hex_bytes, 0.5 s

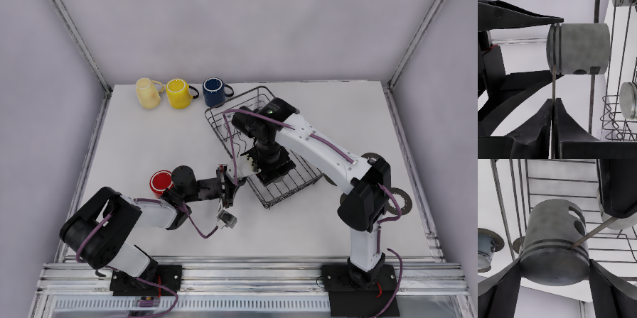R 82 762 424, 1 100 1, -56 -1 83, 58. L 3 763 407, 99 1 14, -1 100 5, 2. Camera 954, -3 86 51, 100 3 0

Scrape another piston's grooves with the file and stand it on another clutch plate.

7F284C8077EE80C5E5CC97B080E7D17FD7BE800FFF
